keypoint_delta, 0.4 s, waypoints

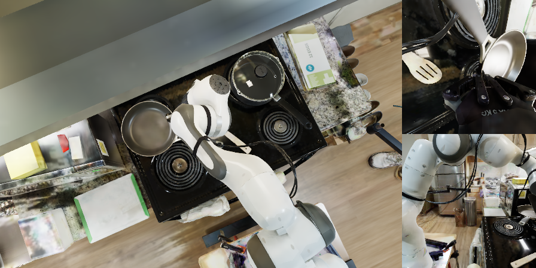R -108 1120 217, -47 87 -14, -81 -49 -33, 5. Camera 1271, 0 99 14, 100 0 0

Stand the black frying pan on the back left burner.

R466541580498497492506502494
